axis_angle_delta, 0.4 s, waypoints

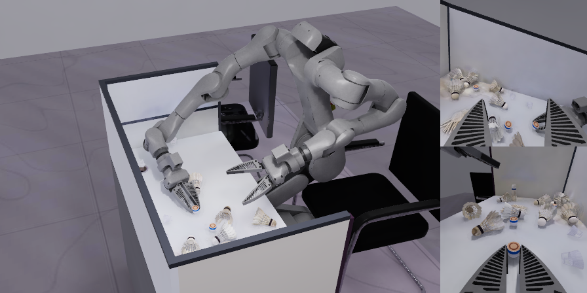R 473 101 19, -22 89 -41, 97 25 2, 24. L 362 246 197, 94 -3 -33, 8 -95 31, 119. Camera 846 1424 1231, -28 -78 -56, -94 34 0

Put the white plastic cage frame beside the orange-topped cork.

right position: -0.2 0.1 -0.1; rotation: 0.99 0.12 -0.08 0.5; gripper: 4.6
left position: 0.0 0.0 0.0; rotation: -0.48 0.86 -0.14 0.1; gripper: 11.8
